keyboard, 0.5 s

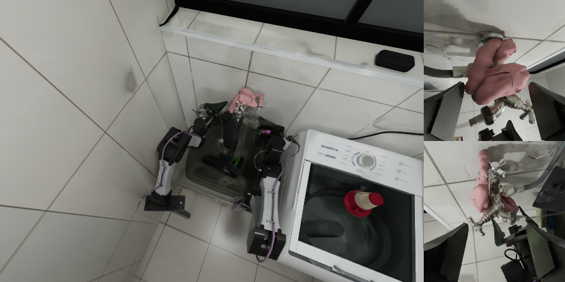R 210 704 442, 11 19 98, -5 98 -19, 80. L 71 762 591, 64 -26 72, -38 -93 0, 87. Camera 970, -2 89 46, 100 2 0

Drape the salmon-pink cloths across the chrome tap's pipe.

R> r1 L> r1
